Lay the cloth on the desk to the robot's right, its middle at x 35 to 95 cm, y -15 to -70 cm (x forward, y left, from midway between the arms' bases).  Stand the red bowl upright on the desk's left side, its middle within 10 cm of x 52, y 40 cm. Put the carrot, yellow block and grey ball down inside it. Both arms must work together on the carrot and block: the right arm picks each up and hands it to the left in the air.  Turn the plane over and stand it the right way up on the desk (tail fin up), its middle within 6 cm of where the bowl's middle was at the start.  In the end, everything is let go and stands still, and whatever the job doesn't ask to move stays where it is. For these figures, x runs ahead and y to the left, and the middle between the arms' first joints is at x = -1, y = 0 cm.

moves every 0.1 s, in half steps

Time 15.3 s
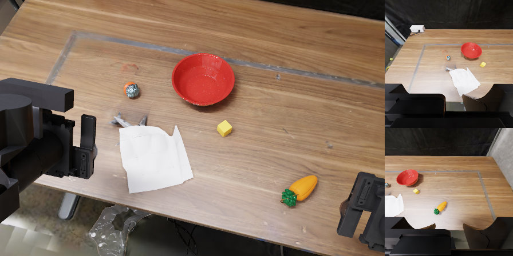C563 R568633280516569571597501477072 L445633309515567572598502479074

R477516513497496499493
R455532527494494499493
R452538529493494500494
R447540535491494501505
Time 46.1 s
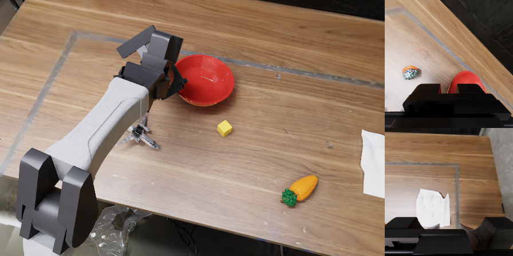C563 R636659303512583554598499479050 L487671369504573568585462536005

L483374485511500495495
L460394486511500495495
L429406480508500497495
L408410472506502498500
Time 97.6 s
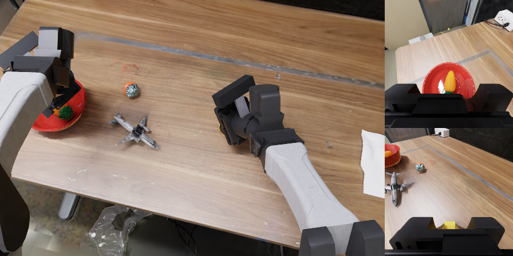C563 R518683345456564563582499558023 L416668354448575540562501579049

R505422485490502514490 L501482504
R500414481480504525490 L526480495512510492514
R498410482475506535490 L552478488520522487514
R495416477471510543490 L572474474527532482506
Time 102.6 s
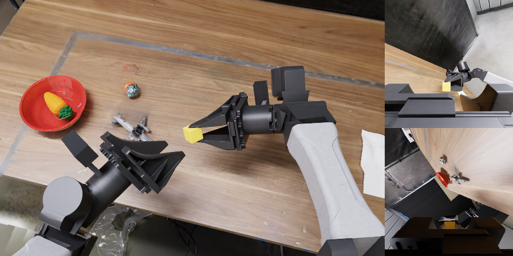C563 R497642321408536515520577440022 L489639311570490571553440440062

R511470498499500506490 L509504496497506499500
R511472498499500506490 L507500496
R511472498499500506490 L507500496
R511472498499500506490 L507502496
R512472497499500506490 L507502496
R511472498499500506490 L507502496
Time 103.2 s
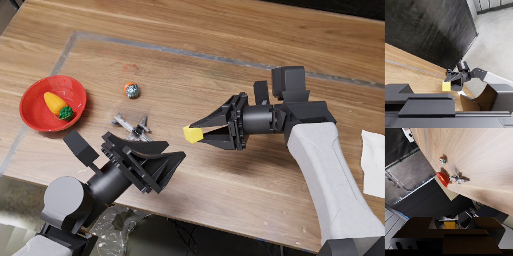C563 R497642321408536515520577440022 L490639311570490571552440440062

R509472496 L507502496
R507472496 L507502496
R507474496 L505502497
R507474496 L505502497
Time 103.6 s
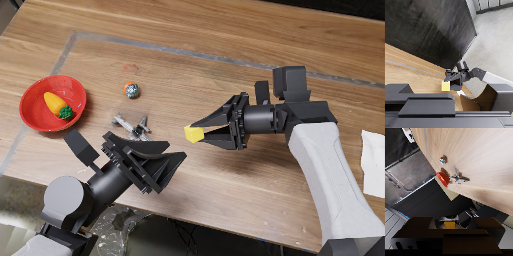C563 R497642321408536515520577439022 L490639311571490570551440439062

R507474496 L503504498
R507474496 L502506499
R507474496 L502506499
R507474496 L502506499
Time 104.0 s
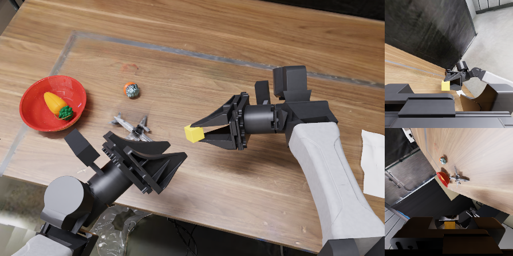C563 R498641321408535515519577439022 L490639311571490569551440439062

R505476497 L500506500
R505482497 L500506500
R501488497 L500506500
R501490497 L500504500
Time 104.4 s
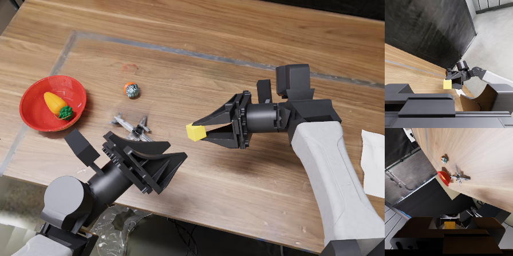C563 R498639321407534515519577439022 L491639311571490569551440439062

R499490498 L500506500
R499490498 L500506500
R499492498 L500506500
R499492498 L500506500
R499492498 L500506500
R499492498 L500506500
R499492498 L500504500
R499492498 L500504500
R499492498
R499492498
R499492498
R499492498 L518504517498498504500
R499492498 L531502530494498506500
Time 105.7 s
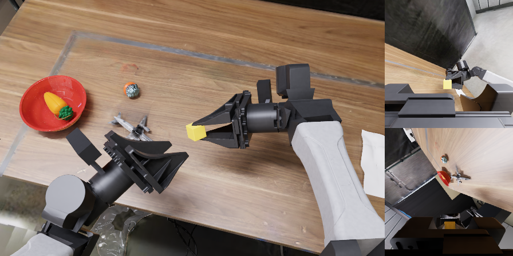C563 R498639321407534515518577439022 L491639311572490569551439439062

R499494498 L537502538494496509500
R499494498 L529506536494494509500
R499494498 L517514537496490508500
R499494498 L510520534496490508500
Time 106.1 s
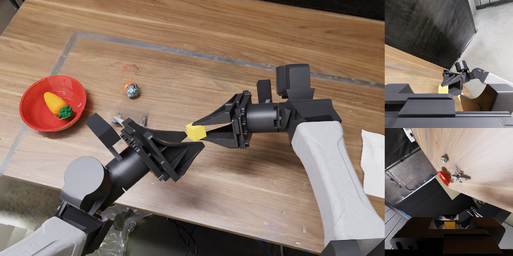C563 R498639321407534515518577439022 L499637315574492567549439438062

R499494498 L505518530496490508500
R499494498 L503510527497490507500
R499494498 L505504526501490504500
R499494498 L505506526501490504500
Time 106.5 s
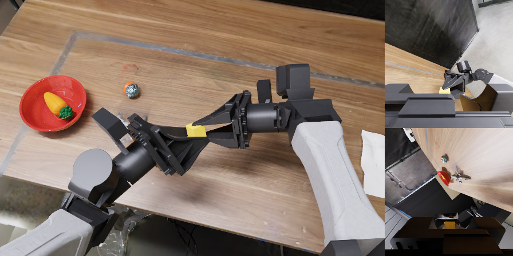C563 R498639321407534515518577439022 L501638318574494567550439439062

R499494498 L503510522499490506500
R499494498 L498506518501492504500
R499494498 L494502513502492503500
R499494498 L493502512502492503500
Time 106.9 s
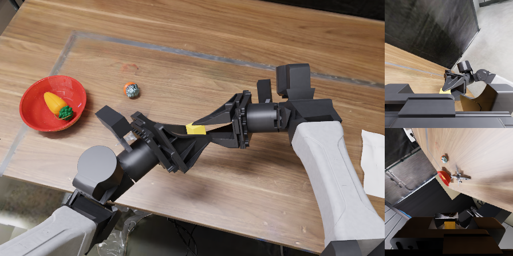C563 R498639321407534515518577439022 L502638319574495567550438440062

R499496498 L493504512502492503500
L493504512502492503500
L493504512502492503500
L493504512502492503500
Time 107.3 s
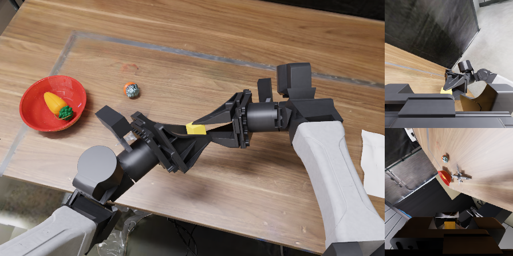C563 R498638320407534515518577439022 L502638319574495567550438440062

L493504512502492503500
L494504509501494502500
L496504508
L498502504
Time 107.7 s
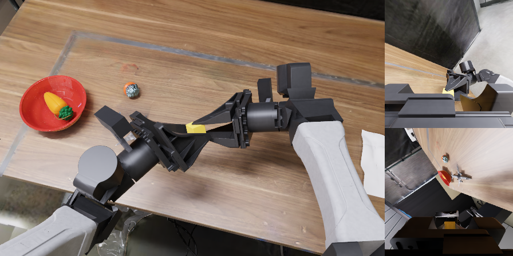C563 R498638320407534515518577439022 L501638320572495569553439441062

hold
hold
hold
hold
L498498501500498500460
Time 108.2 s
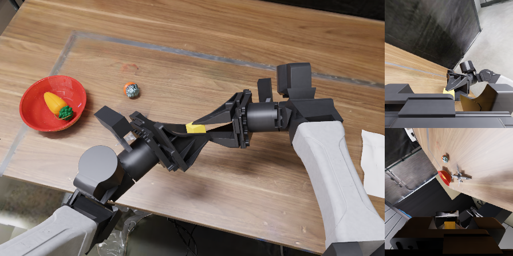C563 R498638320407534515518577439022 L501638320572495569553439441062

L498498501500498500460
L498498501500500500460
L500498500500500500480
L500500500500500500483
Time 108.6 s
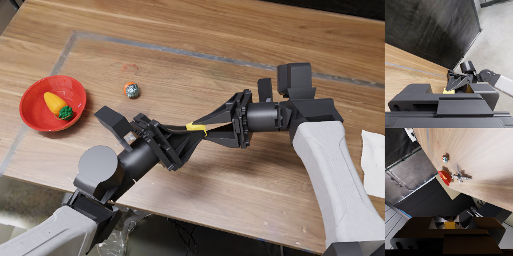C563 R498638320407534515518577439022 L501638320572495570553440441023

L500500500500500500483
L500500500500500500483
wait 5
R501504502500500500532
R501504502500500500532
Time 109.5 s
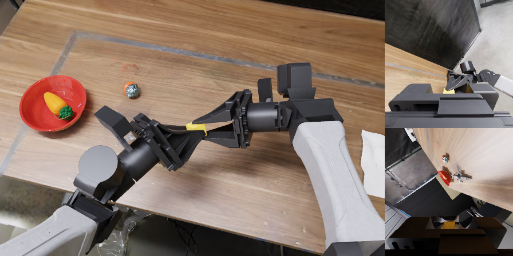C563 R498638320407534515518577439026 L501638320572495570553440441023

R501502502500500500527
R500502500500500500505
hold
hold
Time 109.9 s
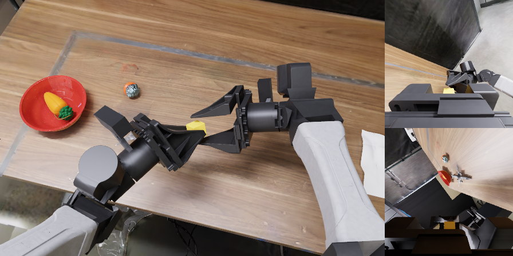C563 R498638320407534515518577439052 L501638320572495570553440441023

hold
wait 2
R527512501498500497500
R556522501497500495500
R556522501497500495500
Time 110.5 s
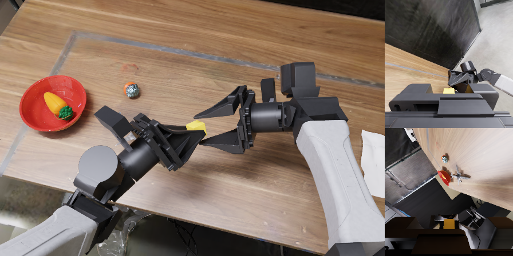C563 R501637320408535516519578440052 L501638320572495570553440441023

R569516500505504482500
R567516489509506470500
R566516476513504458500 L487506528499494510490
R567510468517504450500 L476514554500488519490
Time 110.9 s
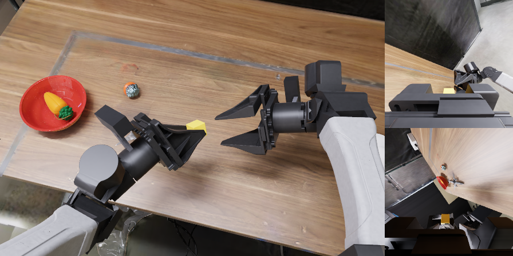C563 R511639319412544520526577442052 L502638321572496570554441441023

R554496469517502457500 L476512554500490519490
R552484466520500458500 L465522564499486524490
R550492463519498459500 L459534568498486530490
R550506463514498460500 L460536570496486531490
